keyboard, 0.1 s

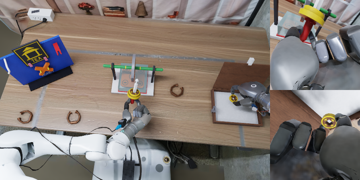R 483 944 355, 0 100 0, -5 0 -100, 34, tips -62 -142 232, -61 -189 232, -28 -136 138, -7 -141 132, 7 -153 121. L -12 913 339, -20 -7 98, 94 28 21, 15, tips -61 155 218, -62 181 219, -32 148 126, -15 158 120, 5 161 111. Camera 1036, 0 92 39, 100 0 0

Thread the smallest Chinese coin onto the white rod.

R> a20 r17 q1 j3 x34 L> x15
